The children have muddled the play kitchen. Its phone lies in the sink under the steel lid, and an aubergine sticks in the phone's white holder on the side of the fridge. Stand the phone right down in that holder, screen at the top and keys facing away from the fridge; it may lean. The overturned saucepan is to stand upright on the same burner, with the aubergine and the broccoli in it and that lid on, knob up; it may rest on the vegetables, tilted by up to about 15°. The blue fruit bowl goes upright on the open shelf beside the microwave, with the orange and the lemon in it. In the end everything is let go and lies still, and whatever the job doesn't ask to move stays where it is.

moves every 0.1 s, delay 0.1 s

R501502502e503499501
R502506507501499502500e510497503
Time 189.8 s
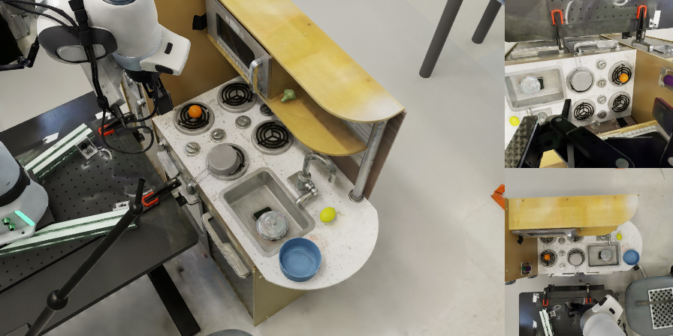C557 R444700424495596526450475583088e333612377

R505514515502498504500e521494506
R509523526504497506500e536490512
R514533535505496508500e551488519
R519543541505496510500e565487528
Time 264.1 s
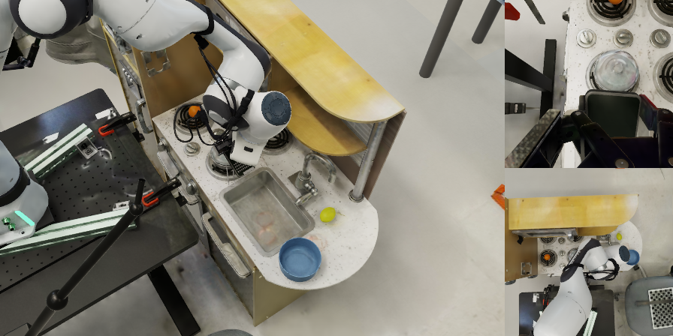C557 R478772447468586539581503558060e408637427

R447433537521504515490
R447436537521504515490
R448439538521504515490
R451449537520503515490
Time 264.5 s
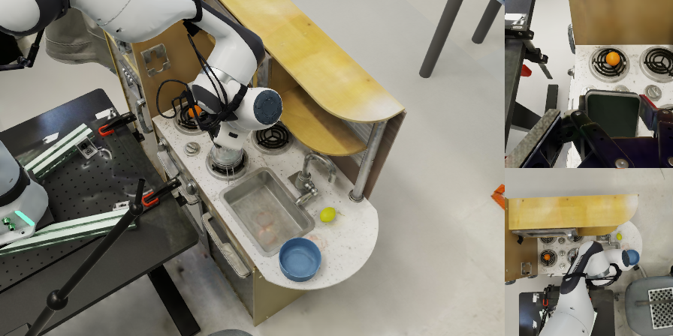C557 R466756459459572557582502557060e403629422

R455458535519502514490
R462468528516502512490
R464475528516501513490
R465478530517501513490
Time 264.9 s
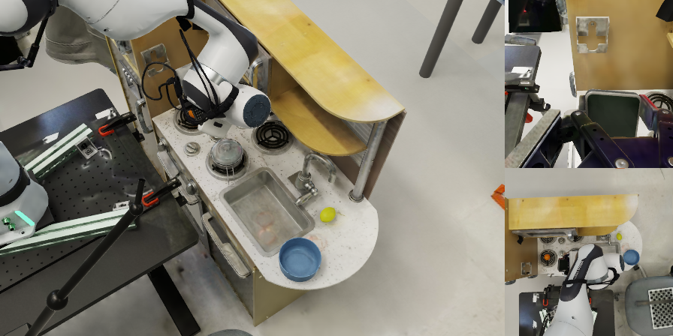C557 R455746471453555569583501556060e400626419

R468481527516501512490
R469483529516500513490
R469485530517500514490
R472487527516500513490
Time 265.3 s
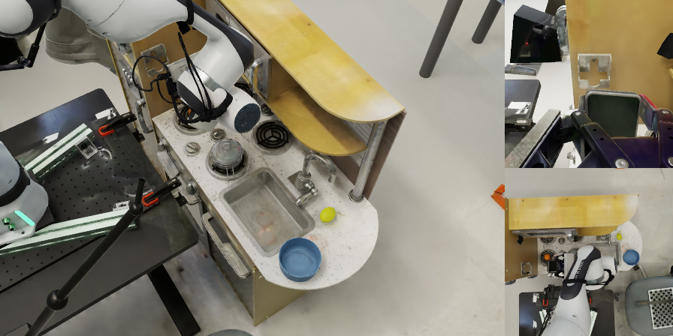C557 R447741482449539577583499555060e401627420

R472488528516500513490
R471487530517499514490
R474487526516499513490
R474488528516499513490
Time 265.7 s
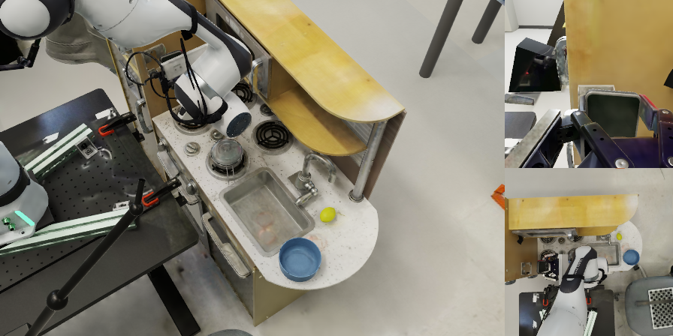C557 R439739492447521582584499555060e404630422

R476488526514499512490
R478488524513499511490
R481489520509499509490
R484490516506499507490
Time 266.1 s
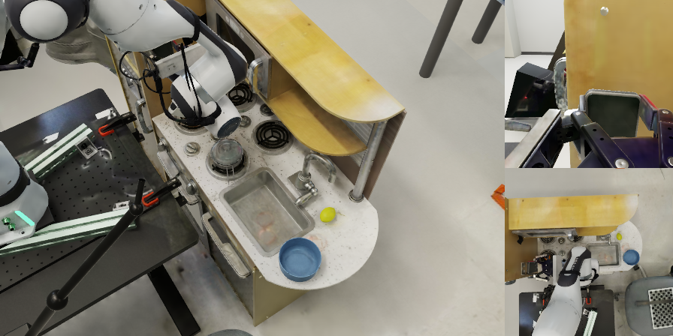C557 R432738502445506584584498555060e407634425

R487491512504499506490
R489491509503499505490
R490492507503499505490
R491493504502499504490
